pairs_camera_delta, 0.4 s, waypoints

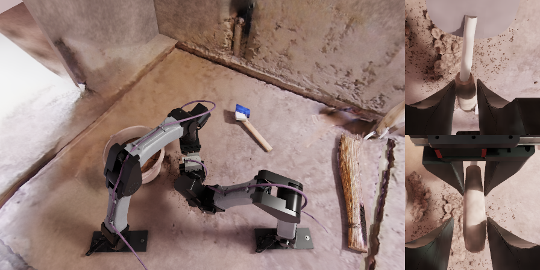R -45 122 950, -14 -68 72, 99 -14 6, 41. L -48 74 967, 0 34 94, 99 -14 5, 25. Camera 965, -1 -56 -83

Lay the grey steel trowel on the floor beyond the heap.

R: position x=+3 y=+1 z=+2 rotation rx=-0.4 ry=+0.3 rz=-0.6 grip=-41 | L: position x=-2 y=+0 z=+0 rotation rx=+0.0 ry=-0.4 rz=+0.4 grip=-25
